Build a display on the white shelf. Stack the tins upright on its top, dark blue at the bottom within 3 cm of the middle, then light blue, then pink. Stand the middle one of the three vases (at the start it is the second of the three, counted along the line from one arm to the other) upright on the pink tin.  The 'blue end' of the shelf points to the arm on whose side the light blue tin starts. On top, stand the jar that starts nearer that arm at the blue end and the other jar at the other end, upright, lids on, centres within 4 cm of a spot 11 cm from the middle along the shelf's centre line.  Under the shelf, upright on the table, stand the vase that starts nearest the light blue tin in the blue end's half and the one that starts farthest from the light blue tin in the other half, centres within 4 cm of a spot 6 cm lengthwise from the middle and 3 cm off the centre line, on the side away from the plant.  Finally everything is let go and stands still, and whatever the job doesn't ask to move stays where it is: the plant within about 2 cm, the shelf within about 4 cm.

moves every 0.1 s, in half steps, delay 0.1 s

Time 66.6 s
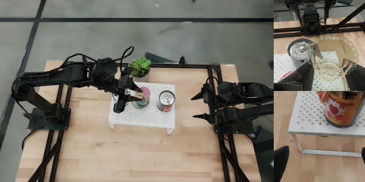C565 R566703324424566497503507600079 L511669330587549494494497400031

L523504567500468502490
L512522535500484500490
L505528514500494498490
L502526502
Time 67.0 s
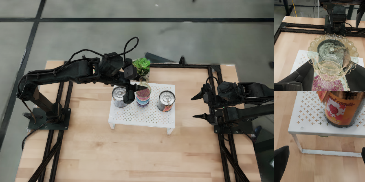C565 R566703324424566497503507600079 L514673339586550506509497400031

L502518500
L500506500
hold
hold
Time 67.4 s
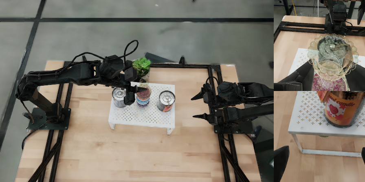C565 R566703324424566497503507600079 L514675339587550506509497400031

hold
L500498500500500500526
L500500500500500500526
L500496500500500500522
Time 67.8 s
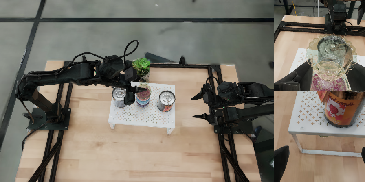C565 R566703324425566497503507600079 L514675339587550506509497400052

L500500500500500500505
L488492499
L474490499
L452476496
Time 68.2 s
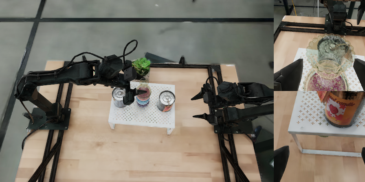C565 R566703324425566497503507600079 L512674339587549506508497400056

L436466495
L414480490500500504500
L403494485500500508500
L393530478499502512500
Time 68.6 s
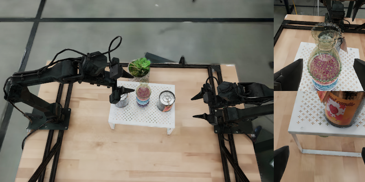C565 R566703324425566497503507600079 L499669338586551506508497400056

L387556474497504516500
L389580470497504518500
L393588468499504518500
L401592469499506514500
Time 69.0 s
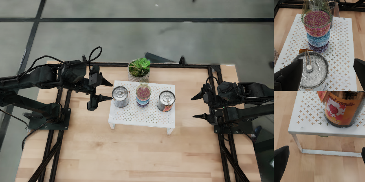C565 R566703324425566497503507600079 L474683331580560503506497400056

L405590471499508514500
L421574476499508510500
L435562481500508508500
L459542488500506504500
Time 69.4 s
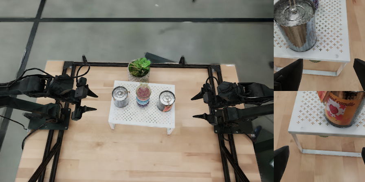C565 R566703324425566497503507600079 L457698326575566499500497400056

L474528491
L488510495
L496504500
hold
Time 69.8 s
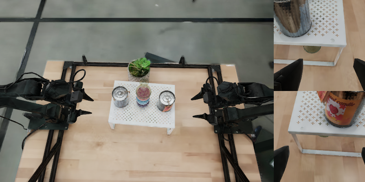C565 R566703324425566497503507600079 L454701325575566498499497400056

hold
hold
hold
hold
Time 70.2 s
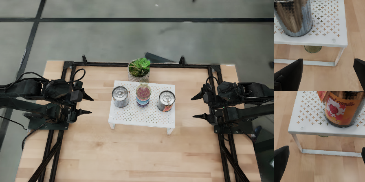C565 R566703324425566497503507600079 L454701325575566498500497400056

hold
hold
hold
hold
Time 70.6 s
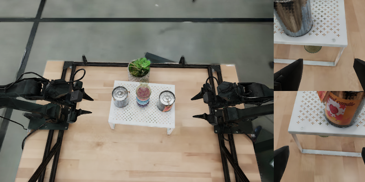C565 R566703324425566497503507600079 L454701325575566498500497400056

hold
hold
hold
hold
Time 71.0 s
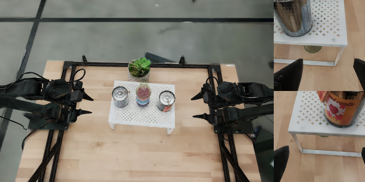C565 R566703324425566497503507600079 L454701325575566498500497400056

hold
hold
hold
hold
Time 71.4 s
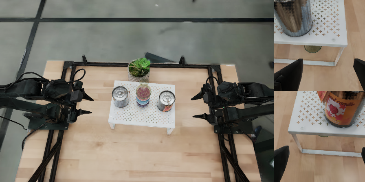C565 R566703324425566497503507600079 L454701325575567498500497400056

done
